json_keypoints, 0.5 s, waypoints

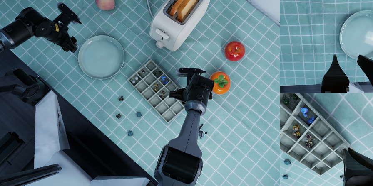R 345 -163 46, -4 -2 -100, 62 -78 -1, 4. L 214 289 122, 23 -1 -97, -4 -100 0, 48. Camera 113 -146 1030, 14 13 -98, 66 -75 -1
{"right": {"points": [349.4, -161.3, 166.0, 337.6, -153.6, 46.2, 352.8, -172.7, 45.9]}, "left": {"points": [187.0, 289.7, 238.9, 212.9, 254.5, 122.0, 215.7, 323.0, 122.1]}}

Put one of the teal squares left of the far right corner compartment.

{"right": {"points": [349.8, -161.4, 166.2, 333.3, -147.9, 46.5, 357.8, -178.7, 46.1]}, "left": {"points": [186.9, 289.7, 238.9, 212.8, 253.8, 122.0, 215.6, 323.7, 122.1]}}
